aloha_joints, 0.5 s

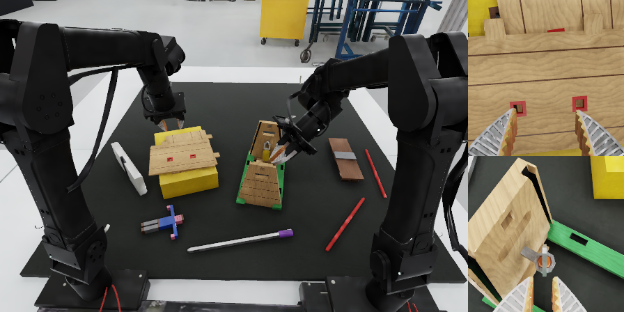R joints 15 109 79 -66 -44 -99, 287 -93 134, -24 66 -72, 94 34 -1, 10. L joints -16 99 85 -58 -3 -28, 376 188 170, 29 -2 -96, 20 -98 8, 34. Camera -208 -4 563, 76 3 -65, 4 -100 0
[-0.281, 1.735, 1.478, -1.006, -0.055, -0.483, 0.38, 0.262, 1.895, 1.377, -1.159, -0.765, -1.719, 0.11]

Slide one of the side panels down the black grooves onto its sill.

[-0.143, 1.993, 1.796, -1.210, -0.041, -0.376, 0.37, 0.262, 1.895, 1.377, -1.159, -0.762, -1.719, 0.12]
